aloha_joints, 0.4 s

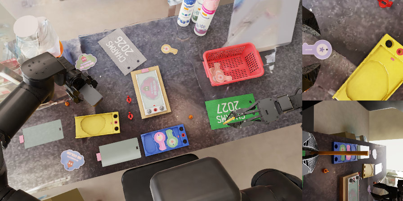R joints 55 -55 -45 -126 -37 0 79, 229 -255 104, 1 87 -49, 100 -1 0, 6. L joints -114 44 -131 -87 7 -20 -63, 493 244 26, 0 0 -100, -55 84 0, 57. Camera 166 54 931, 25 -6 -97, -25 -97 0
[-1.995, 0.770, -2.280, -1.510, 0.114, -0.357, -1.101, 0.60, 0.957, -0.963, -0.786, -2.197, -0.653, -0.007, 1.379, 0.07]

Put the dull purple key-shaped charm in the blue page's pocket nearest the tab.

[-1.956, 0.752, -2.286, -1.490, 0.093, -0.353, -1.069, 0.62, 0.957, -0.963, -0.786, -2.197, -0.653, -0.007, 1.379, 0.00]
